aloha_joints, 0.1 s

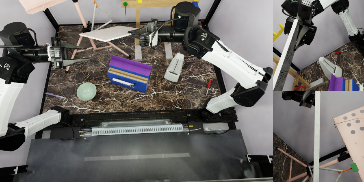R joints 54 84 94 -15 -29 -60, 212 3 458, 15 98 -8, 56 -2 83, 5. L joints -24 55 77 -35 63 47, 139 172 445, 4 -99 -10, -82 3 -57, 30. Camera -189 -3 878, 38 -1 -92, -4 -100 -1
[-0.412, 0.956, 1.337, -0.618, 1.099, 0.824, 0.32, 0.949, 1.465, 1.638, -0.264, -0.509, -1.045, 0.05]

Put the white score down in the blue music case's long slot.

[-0.360, 0.950, 1.264, -0.691, 1.156, 0.665, 0.32, 0.967, 1.478, 1.666, -0.410, -0.461, -0.855, 0.00]
